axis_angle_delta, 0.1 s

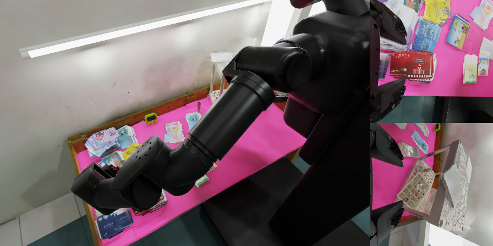R 263 -217 206, 80 14 -58, 16 -99 -2, 82. L 177 540 59, 3 -39 -92, -99 -12 2, 82. Camera -261 588 919, 59 -34 -73, -50 -86 0

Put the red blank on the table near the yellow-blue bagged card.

left position: -0.2 -0.2 -0.3; rotation: -0.51 0.85 -0.12 0.1
